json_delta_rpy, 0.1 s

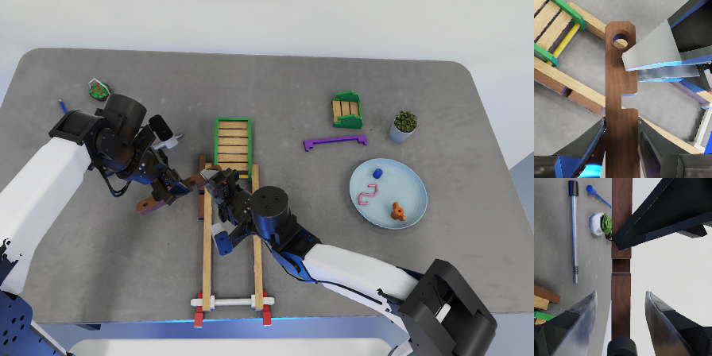R 354 61 180, 66 71 -25, 21 14 97, 36. L 339 114 183, 7 -55 -83, -82 -51 27, 24. Camera 3 -1 842, 48 -7 -88, -1 -100 8

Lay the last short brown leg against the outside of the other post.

{"right": {"position": {"x": 1.8, "y": 1.8, "z": -0.8}}, "left": {"grip": 0.00}}
